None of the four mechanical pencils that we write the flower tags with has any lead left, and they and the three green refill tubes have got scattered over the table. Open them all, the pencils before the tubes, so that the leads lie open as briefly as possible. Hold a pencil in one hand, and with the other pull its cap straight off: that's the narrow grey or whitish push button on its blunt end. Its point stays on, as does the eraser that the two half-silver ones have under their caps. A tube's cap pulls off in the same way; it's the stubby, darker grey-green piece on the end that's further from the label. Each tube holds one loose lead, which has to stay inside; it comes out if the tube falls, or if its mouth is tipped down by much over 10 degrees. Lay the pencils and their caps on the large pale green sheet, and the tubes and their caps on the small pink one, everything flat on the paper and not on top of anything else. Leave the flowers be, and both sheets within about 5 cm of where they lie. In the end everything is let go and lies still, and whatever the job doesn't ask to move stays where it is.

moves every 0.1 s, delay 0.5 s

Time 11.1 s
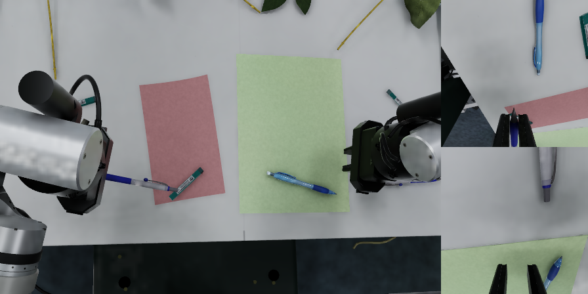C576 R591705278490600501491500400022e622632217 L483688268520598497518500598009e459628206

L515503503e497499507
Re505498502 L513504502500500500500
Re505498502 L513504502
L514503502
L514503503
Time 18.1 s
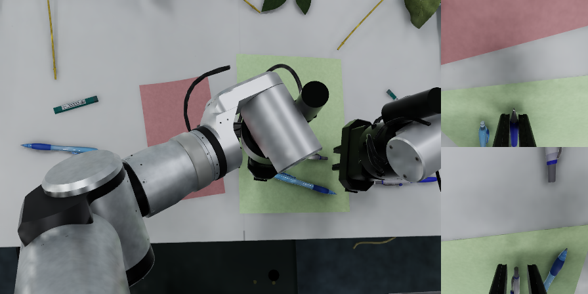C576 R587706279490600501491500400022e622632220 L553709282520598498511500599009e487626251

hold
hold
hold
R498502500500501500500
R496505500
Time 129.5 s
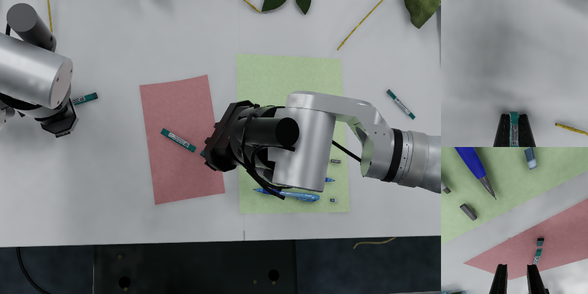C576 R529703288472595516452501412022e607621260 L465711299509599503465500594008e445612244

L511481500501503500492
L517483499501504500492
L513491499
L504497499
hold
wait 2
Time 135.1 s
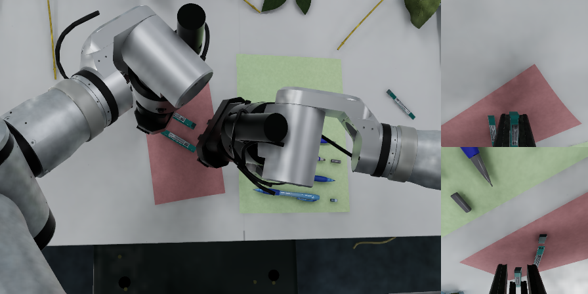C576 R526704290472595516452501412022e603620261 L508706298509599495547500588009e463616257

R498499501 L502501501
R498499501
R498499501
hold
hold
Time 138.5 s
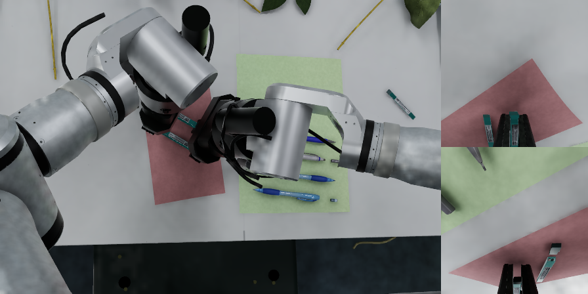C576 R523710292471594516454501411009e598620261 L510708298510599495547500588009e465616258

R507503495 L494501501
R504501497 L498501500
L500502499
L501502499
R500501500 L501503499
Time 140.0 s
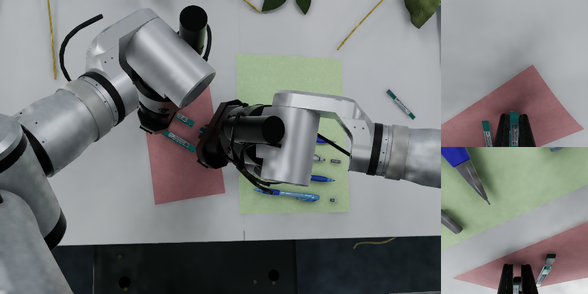C576 R527710290471594516454501411009e601620262 L509709299509599495547500588009e465617258

L501501499
L502500499
L501500499
hold
hold
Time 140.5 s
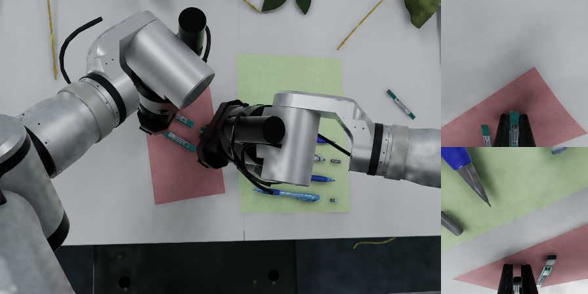C576 R527711290471594516454501411009e601620262 L509710299509600495547500588009e466617257

R500501500500500500513 L501500499500501500514
R500501500500500500513 L501500499500501500514
R500500500500500500509 L500500500500501500511
hold
hold
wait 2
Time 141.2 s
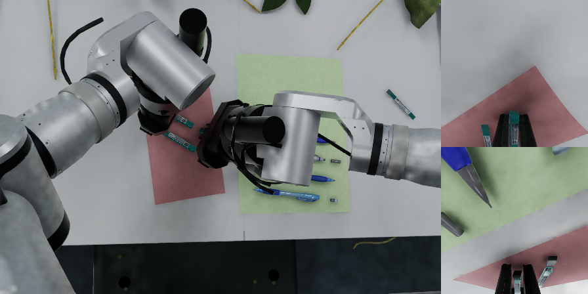C576 R527711290471595516454501411016e601620262 L509710298509599495547500588015e466617257

R501491500 L500492500499500499500
R503483500 L500483499499500497500
R519476505 L498475496499500497500
R535473507500501499500 L495473489499499497500
R546471509 L495471486499500497500
R546469508499501499500e546486496 L494470486498500497500
R545470509499502498500e543487493 L495471487498500497500
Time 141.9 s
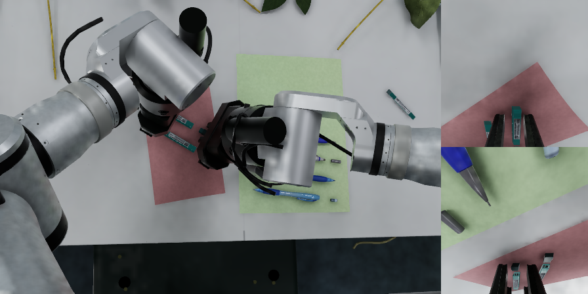C576 R527709289471595515454500411021e604619263 L509709298510599494548501588021e464616257

R543473507499503499500 L494472487499500497500
R532479505500502499500 L496479490499500497500
R525486505500502498500 L496485493499500498500e490499492
R517490503 L497492493499500498500e494502491
R515492504500502498500 L497498493498500497500
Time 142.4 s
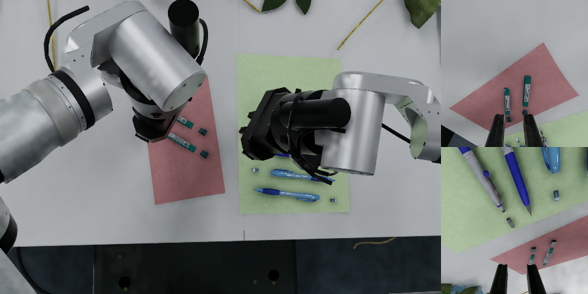C576 R545694292473595514453500412021e621613265 L508694292516598491548500588021e454612255

R514493504 L497500492498499497500
R514494503499502498500 L496500493499499497500
R515495504 L497500491498500497500
R514496504500501499500e508499494 L496500491498500497500
R515498504500502499500e508500493 L497499492499499497500
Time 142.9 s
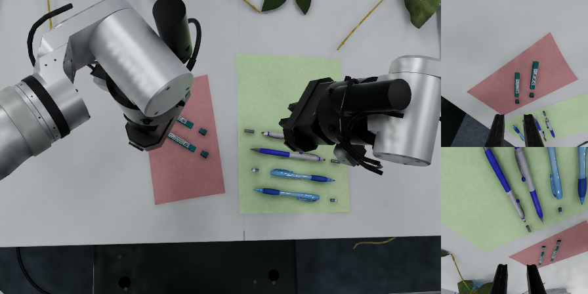C576 R558686294475596514450500413021e634606263 L507686287520597489548500588021e448610251

R516500501499502498500 L496499492499499497500
R516500502499502498500 L498500495
R515501503 L498500499
R515503503499501499500
R516504503499502498500
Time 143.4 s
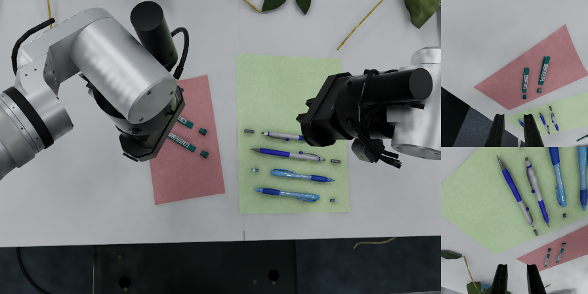C576 R565684295478597514448500414021e638604262 L506686283526596486548500588021e445609248

R516504503499502498500
R515505503499502498500
R515505503e505502493
R514505503499502499500e505502493
R516505502499503498500
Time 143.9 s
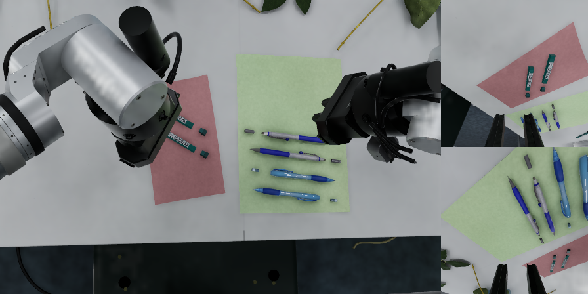C576 R572685296481597512446500416021e641602261 L505686281528595485547500588021e443609246

R516505503
R516505503499502498500
R516505503
R515505503499502499500
R515505502
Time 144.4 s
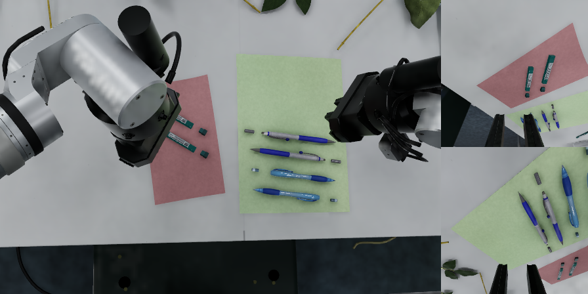C576 R578687297483598511444500417021e643602259 L505686282528595485547500588021e443609246

R515505502499502498500
R516505503499502498500
R515505503499502498500
R516505503
R515505502499501499500e503503494
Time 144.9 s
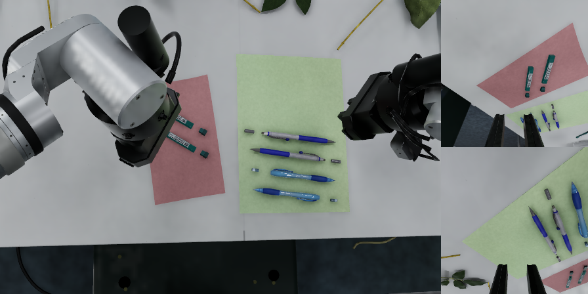C576 R585689298486599510442500419021e645601258 L505686282528595486547500588021e443609246

R516505502499502498500e502503494
R514506502499503498500
R513506502
R514505502499501499500
R516505502499502498500
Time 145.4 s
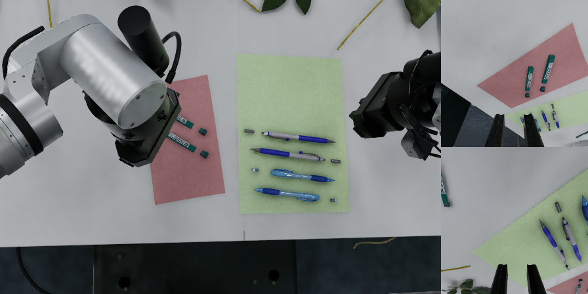C576 R592692299488599508440500420021e646600257 L505686282528595486547500588021e443609246

R516505503
R515505502499502499500
R515505502499502498500
R515504503499502498500
R515505503
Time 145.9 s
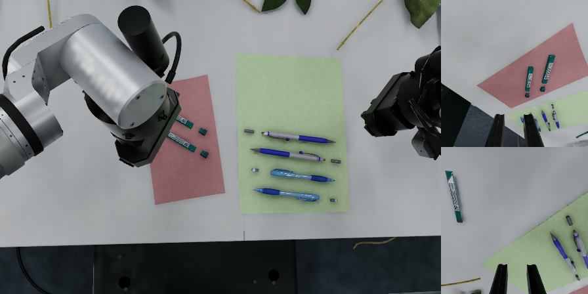C576 R599694300491599507438500422021e647601255 L505686282528595486547500588021e443609246

R516505503499502499500
R516505502
R515504503499502498500
R515505502499502498500
R514505502499502499500e499505496
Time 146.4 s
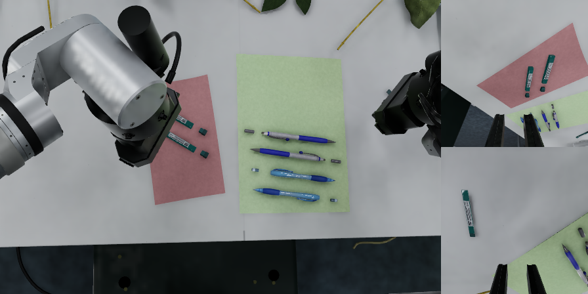C576 R606697301494600505436500423021e648600255 L505686282528595486547500588021e443609246

R513505502499502499500e499505496
R513505501
R508503501
R508503501499501499500
R509503502
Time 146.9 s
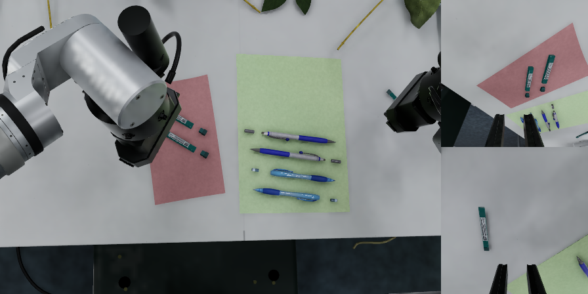C576 R613699302496600504434500425021e648600254 L505686282528595486547500588021e443609246

R509503502499501499500
R507503502
R506503502500501499500
R506503502
R506502502
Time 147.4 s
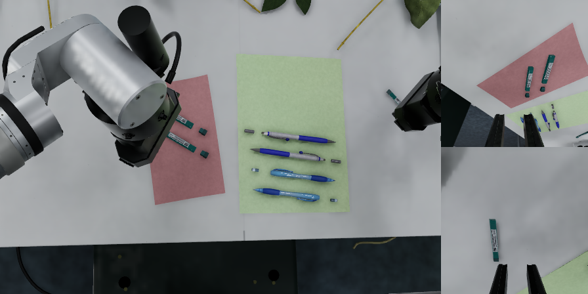C576 R618701303498600502432500427021e648601253 L505686282528595486547500588021e443609246

R506502501500501500500
R505502501
R505502501
R505502501499501500500
R504502501
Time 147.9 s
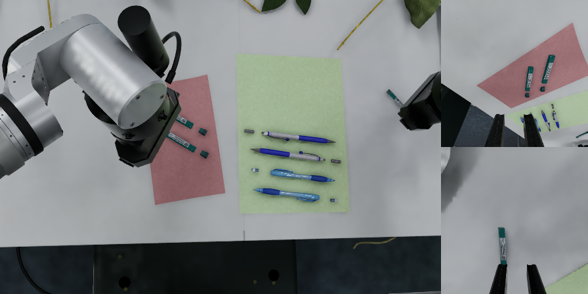C576 R622702303499600501431500427021e648601254 L505686282528595486547500588021e443609246

R503501502
R502500502
R502501501
R502501501
R502501501
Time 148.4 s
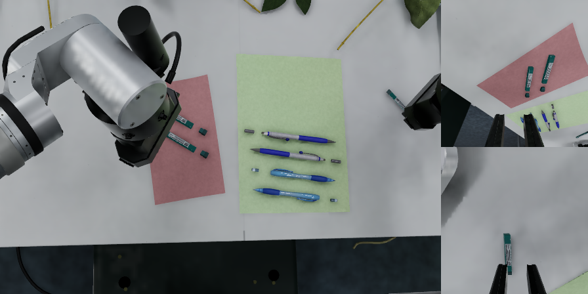C576 R624703303499600500430500428021e648602254 L505686282528595486547500588021e443609246

R502501501
R502501501
R502501501
R502501501
R502502501500501499500
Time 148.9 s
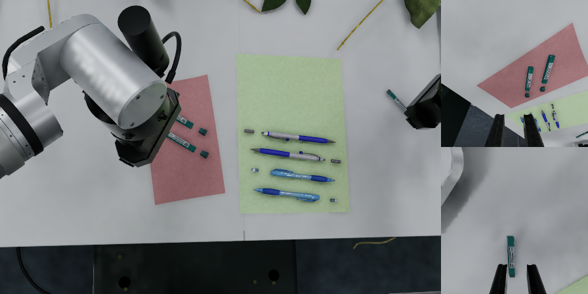C576 R626704304500600500430500428021e647602254 L505686282528595486547500588021e443609246

R502502500
R502501500
R503501500
R503501500
hold
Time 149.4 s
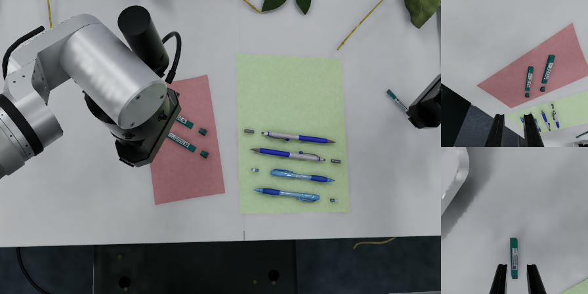C576 R627704304500600500430500429021e647602254 L505686282528595486547500588021e443609246

hold
hold
R501506500
R501510500
R501513499
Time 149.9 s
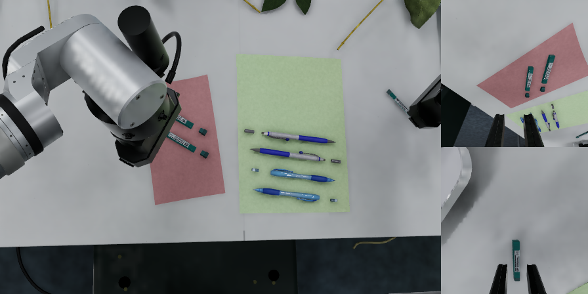C576 R628704304500600500429500429021e647602254 L505686282528595486547500588021e443609246

R500513498
R500512498
R500511499
R500509499
R499507499
R499504500
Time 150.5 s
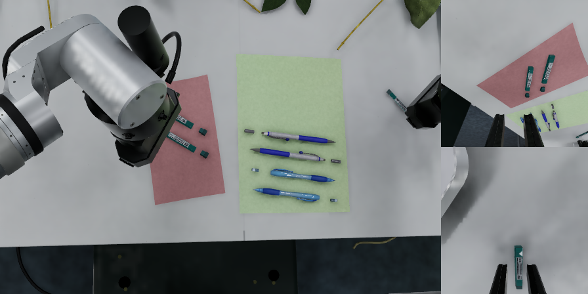C576 R628708305500600500429501429021e645604254 L505686282528595486547500588021e443609246

R499503500
R499501500500499500478
R499501500500499500478
R500501499500500500490
R500501499500500500492
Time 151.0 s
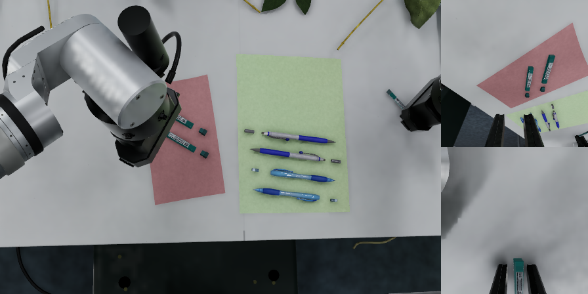C576 R628712304500600500429500429021e643607254 L505686282528595486547500588021e443609246

R500501499500500500492
R500501499500500500492
R497493498
R495484498
R490481496
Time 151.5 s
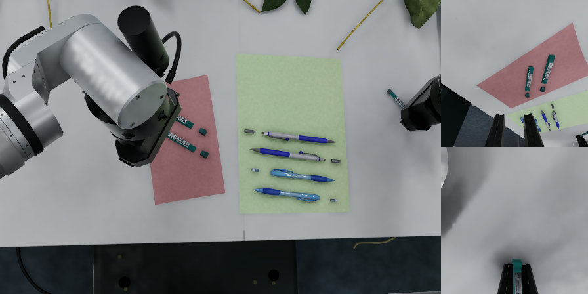C576 R628713304500600500430500429008e643607255 L505686282528595486547500588021e443609246

R485482495
R488490496
R498497498
R503499499
R502499499
R502499499
R503500499
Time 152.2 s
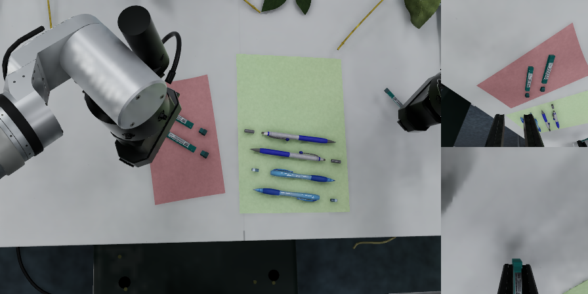C576 R623706303500600500429500429008e646604254 L505686282528595486547500588021e443609246

R502500500
hold
hold
hold
hold
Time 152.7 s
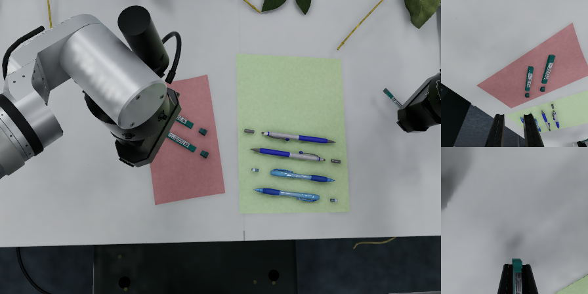C576 R622705302500600500430500429008e646603254 L505686282528595486547500588021e443609246

R495500499
R489500497500499500492
R484500496
R483500496500498501492
R483500496
R483500496501498501492
R482500496
R483501495500499502492
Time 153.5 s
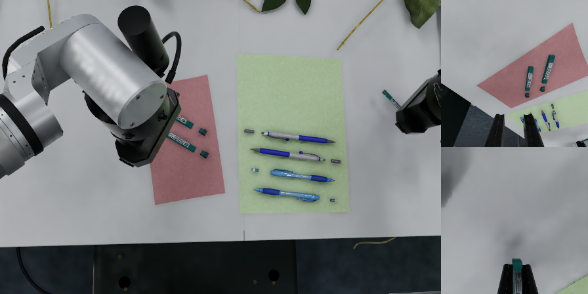C576 R621705302501600500430501429008e646603254 L505686282528595486547500588021e443609246

R483501494500498502492
R484501494
R483501494
R483501495500498501492
R483500495
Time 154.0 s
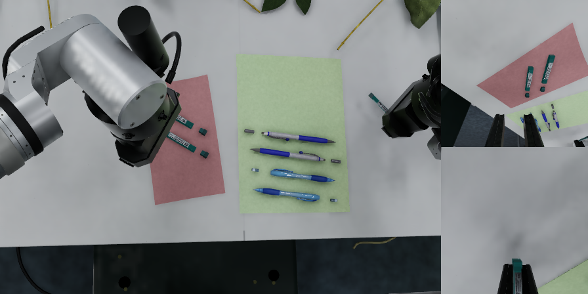C576 R614705300500600501432501427008e645604254 L505686282528595486547500588021e443609246

R483500495
R482500495500498501492e495508496
R482500496e495509496
R482500495501499502492
R483500496
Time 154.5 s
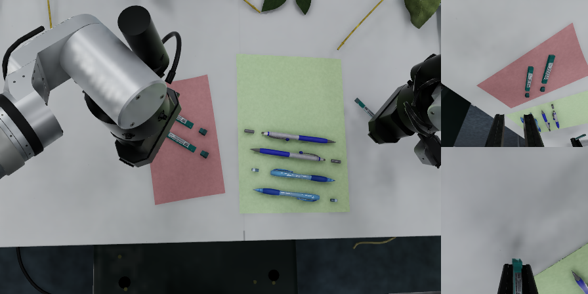C576 R607706297499600502434501425008e644606253 L505686282528595486547500588021e443609246

R483500495500499502492
R483500495
R483500495500498501492
R483500496
R483500496500498501492
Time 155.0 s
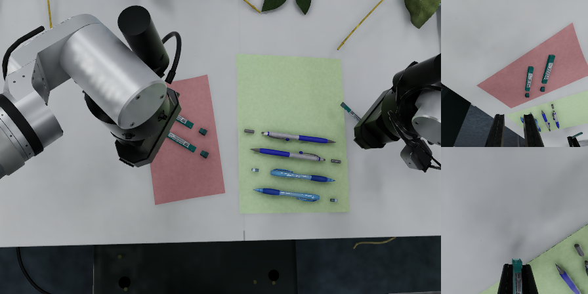C576 R600706295499600503435501424008e642609253 L505686282528595486547500588021e443609246

R482499496
R482499495501499501492
R482500495501498501492
R483500494
R483500495500499501492
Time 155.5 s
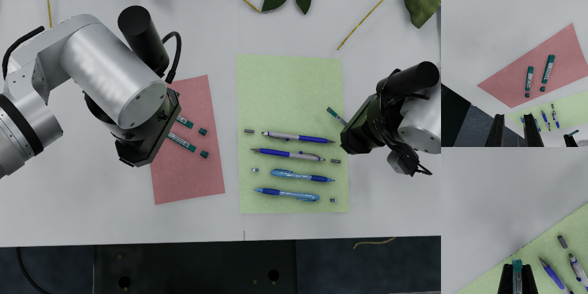C576 R593706293498600502437500422008e640611253 L505686282528595486547500588021e443609246

R483499496500498502492e493508496
R483500495e493508496
R483500495500499502492
R483499496
R483500495501499501492
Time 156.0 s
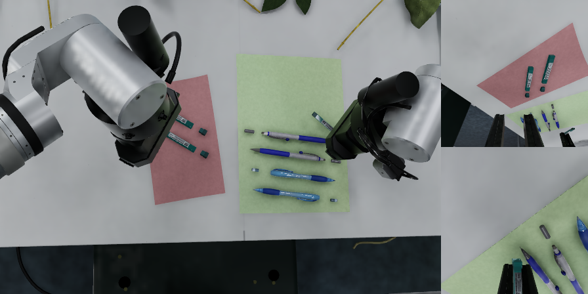C576 R586706291497600503439501421008e637613253 L505686282528595486547500588021e443609246

R482500495
R483500494500498501492
R483499495
R483499496500498501492
R482499496
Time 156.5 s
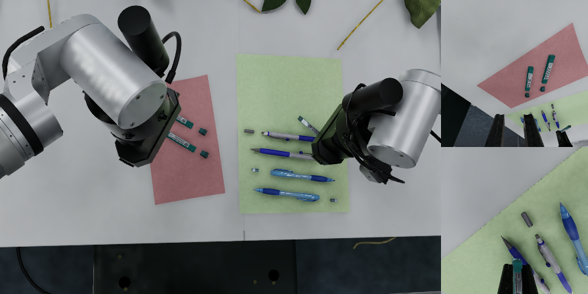C576 R580706289496600504441500419008e633616253 L505686282528595486547500588021e443609246

R483499496500499501492
R483500496501499501492e491508496
R484500495501498501492e491508495
R484500494
R484499495
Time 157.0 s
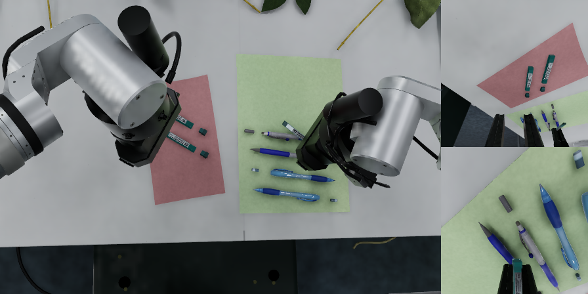C576 R572706286495600504443500418008e629618253 L505686282528595486547500588021e443609246

R483499496500499502492
R483500495
R484500496500498501492
R484500495
R484499496501499501492
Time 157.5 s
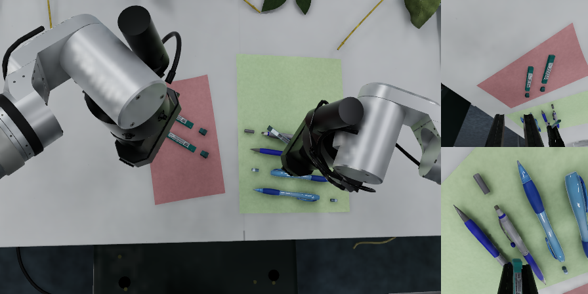C576 R566706284494600505445501416008e625621252 L505686282528595486547500588021e443609246

R484499496
R483499495500498501492
R483500495
R484500496e488507495
R484500496500499501492e488507494
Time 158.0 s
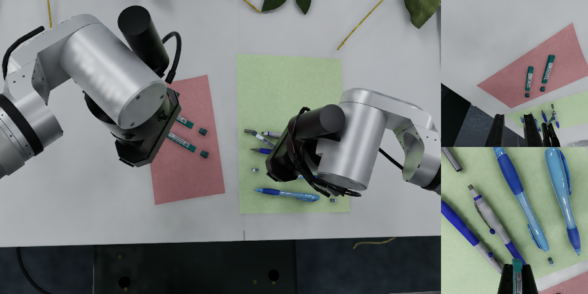C576 R559706282493600505447500415008e621623252 L505686282528595486547500588021e443609246

R483500494
R484499495500498501492
R484499495
R484499496501498501492
R484500495
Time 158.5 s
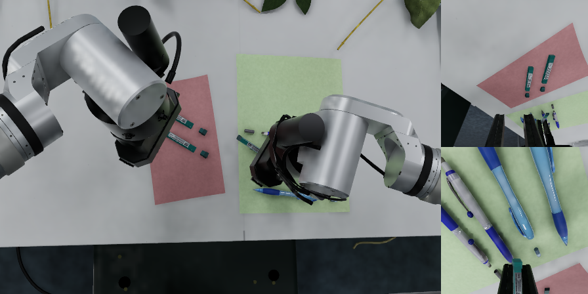C576 R552706280492600505449501414008e616625252 L505686282528595486547500588021e443609246

R484500495 L502505499
R484499496500499501492 L503510498
R484499496 L504513497
R484500495 L503513497
R484500495 L503513497
